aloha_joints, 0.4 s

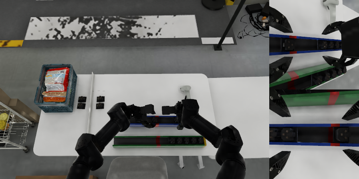R joints -55 -36 80 -69 8 34 60, 485 -271 44, 0 0 -100, 100 -4 0, 94. L joints -50 3 -65 -42 2 11 -48, 492 -119 72, 3 -63 -78, -100 3 -6, 71. Camera 70 6 1362, 45 0 -90, -4 -100 -1
[-0.869, 0.049, -1.135, -0.735, 0.026, 0.185, -0.842, 0.76, -0.961, -0.624, 1.396, -1.200, 0.144, 0.600, 1.052, 1.00]

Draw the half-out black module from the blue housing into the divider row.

[-0.894, 0.033, -1.182, -0.719, 0.058, 0.188, -0.828, 0.77, -0.954, -0.627, 1.392, -1.171, 0.139, 0.570, 1.042, 1.00]
